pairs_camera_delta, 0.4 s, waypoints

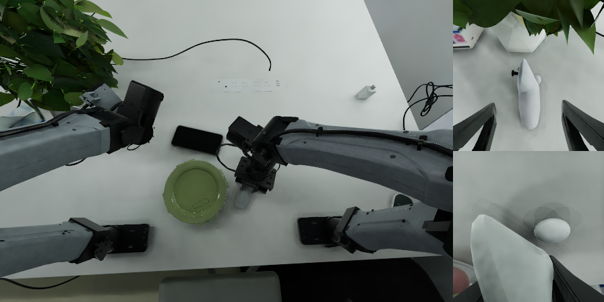R 63 108 520, -18 61 77, 93 37 -8, 39. L -314 -105 507, -66 -34 67, 64 -73 26, 70. Camera 552, 2 -31 -95

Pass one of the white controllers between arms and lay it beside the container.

R: position x=+3 y=+10 z=-1 rotation rx=-2.3 ry=+1.0 rz=-1.1 grip=-39 | L: position x=-2 y=+2 z=+5 rotation rx=-1.0 ry=-0.1 rz=-0.9 grip=+1
